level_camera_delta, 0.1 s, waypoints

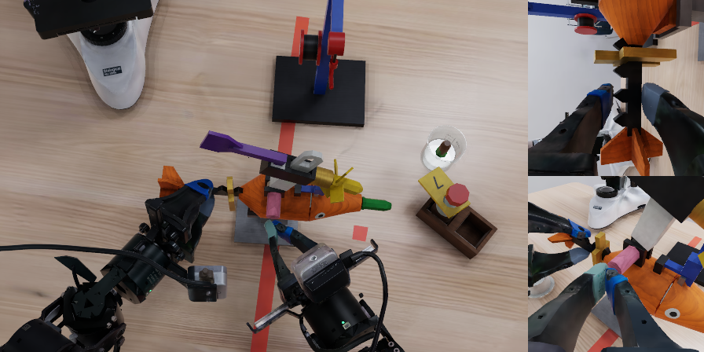R 11 765 192, -53 18 83, 84 0 54, 0. L -70 801 246, 58 22 78, -2 97 -25, 23. Camera 910, 0 95 32, 100 0 0

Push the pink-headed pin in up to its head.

R501500501500501500500 L501500498500501499477
